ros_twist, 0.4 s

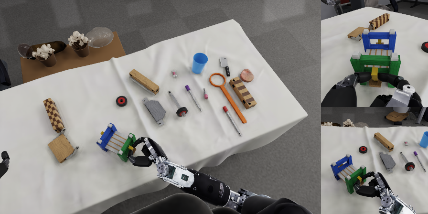R 337 6 64, 59 67 -44, 73 -68 -6, 9, tips 27 26 141, 16 58 139, 2 26 75, -14 30 76, -32 34 79. L 476 379 135, 79 -12 -60, 61 5 79, 33, tips -15 20 141, -5 76 137, 6 33 70, 22 35 69, 39 39 69. Camera 125 -7 764, 41 -18 -89, -39 -92 1

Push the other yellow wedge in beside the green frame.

right_twist: {linear: {x: 0.000, y: 0.000, z: 0.003}, angular: {x: 0.01, y: -0.01, z: 0.00}}
right_gripper: {position: 0.020}
right_thumb: {thumb_x: 0.000, thumb_y: -0.002, thumb_z: 0.001}
right_index: {index_x: 0.000, index_y: 0.006, index_z: 0.002}
right_middle: {middle_x: 0.000, middle_y: 0.000, middle_z: 0.000}
right_ring: {ring_x: 0.000, ring_y: 0.000, ring_z: 0.000}
right_little: {little_x: 0.000, little_y: 0.000, little_z: 0.000}
left_twist: {linear: {x: 0.000, y: 0.000, z: 0.000}, angular: {x: 0.00, y: 0.00, z: 0.00}}
left_gripper: {position: 0.040}
left_thumb: {thumb_x: 0.000, thumb_y: 0.000, thumb_z: 0.000}
left_index: {index_x: 0.000, index_y: 0.000, index_z: 0.000}
left_middle: {middle_x: 0.000, middle_y: 0.000, middle_z: 0.000}
left_ring: {ring_x: 0.000, ring_y: 0.000, ring_z: 0.000}
left_little: {little_x: 0.000, little_y: 0.000, little_z: 0.000}
